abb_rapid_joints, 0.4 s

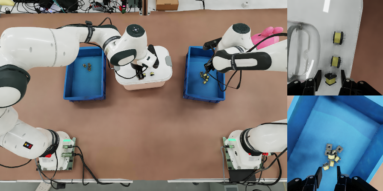R joints 11 -3 8 -148 2 146 -2, 415 -378 120, 0 0 -100, 36 -93 0, 33. L joints -26 18 -29 -115 11 129 15, 359 53 171, -2 0 -100, -97 -25 2, 43. Camera -87 23 1040, 35 0 -94, 0 -100 -1
T_ROB_R: MoveAbsJ [11.5,-2.9,8.0,-148.1,1.9,145.9,-2.1], vmax, fine, tool0;
T_ROB_R: g_MoveTo 33.1;
T_ROB_L: MoveAbsJ [-25.9,17.5,-29.2,-114.9,11.1,129.2,14.7], vmax, fine, tool0;
T_ROB_L: g_MoveTo 42.6;

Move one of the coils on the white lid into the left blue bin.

T_ROB_R: MoveAbsJ [11.5,-3.2,8.0,-148.3,2.0,145.9,-2.1], vmax, fine, tool0;
T_ROB_R: g_MoveTo 32.7;
T_ROB_L: MoveAbsJ [-26.8,16.1,-28.3,-116.2,11.3,129.5,14.3], vmax, fine, tool0;
T_ROB_L: g_MoveTo 42.9;
